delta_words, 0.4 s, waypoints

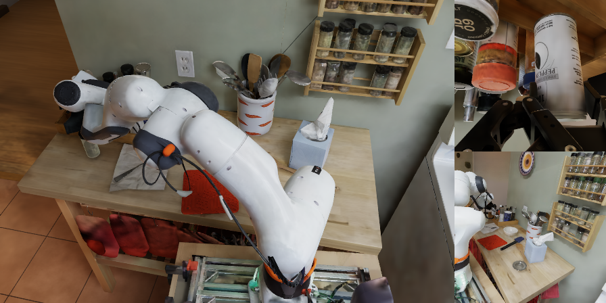R -522 820 1054, -25 66 71, -94 1 -34, 50. Camera 964, 0 71 70, 100 0 0

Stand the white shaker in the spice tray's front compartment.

R left 3 down 20 away 3 tipaway 1 tipleft 1 close 40
